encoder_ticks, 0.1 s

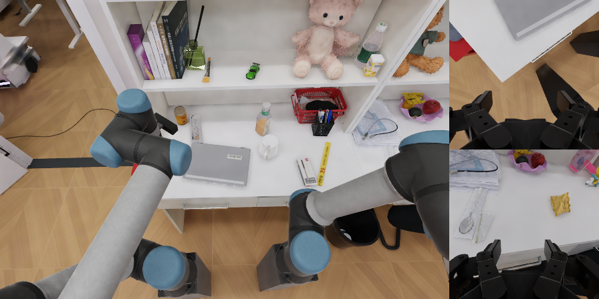R joints -285 -66 119 -164 -39 -83, 168 -848 141, 69 -42 -59, -33 -91 26, 59. L joints -203 -117 117 -88 -89 18, 321 237 301, -3 3 -100, -66 -75 0, 85. Camera -105 31 993, 55 -3 -84, -9 -100 -2
-1195,1295,3402,186,1601,1107,59,-263,717,3380,1045,1032,2258,85

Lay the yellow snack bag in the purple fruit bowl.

-1137,1391,3277,125,1587,1182,60,-263,717,3380,1045,1032,2258,85
